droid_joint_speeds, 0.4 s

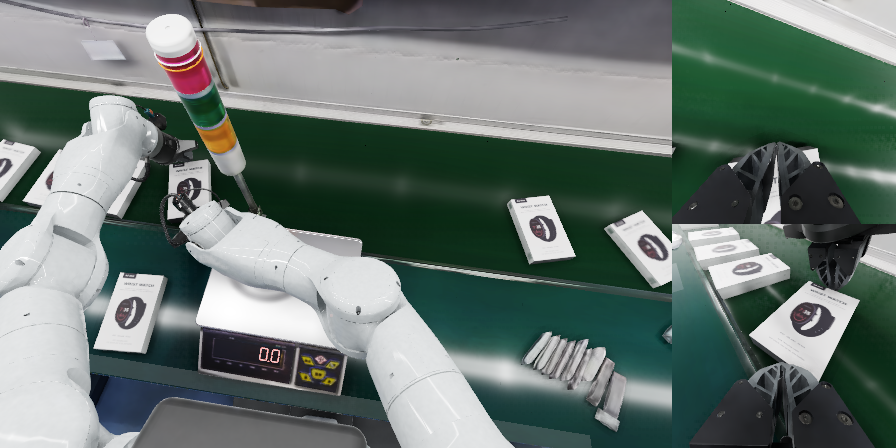R joints -30 -115 -7 -41 82 27 -18, 434 348 16, 41 55 -72, 80 -60 0, 0. L joints 31 -50 -41 -36 -75 59 4, 599 419 21, 39 -10 -92, 23 -95 20, 0. Camera 99 -42 791, 43 6 -90, 14 -99 0

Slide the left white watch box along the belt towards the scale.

[0.02, -0.01, 0.00, 0.06, -0.01, 0.00, 0.05, 1.00, 0.08, 0.07, -0.03, -0.16, -0.13, 0.00, 0.14, 1.00]
